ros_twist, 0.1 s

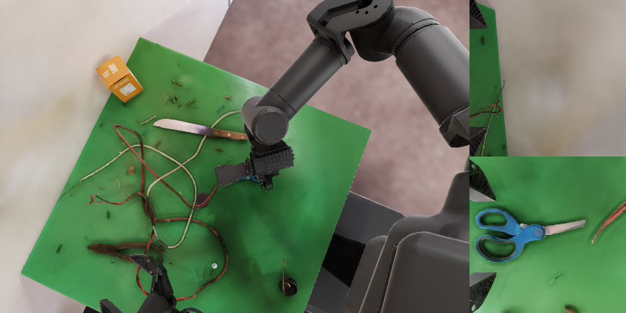R 281 -145 21, 1 0 -100, 65 -76 0, 84. L 485 233 218, 96 -12 -25, -12 -99 2, 108. Camera 305 -26 918, 6 -13 -99, -91 -42 0

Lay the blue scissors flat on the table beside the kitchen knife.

right_twist: {linear: {x: -0.018, y: -0.024, z: 0.000}, angular: {x: 0.00, y: 0.00, z: -0.08}}
right_gripper: {position: 0.084}
left_twist: {linear: {x: 0.000, y: 0.000, z: 0.000}, angular: {x: 0.00, y: 0.00, z: 0.00}}
left_gripper: {position: 0.108}
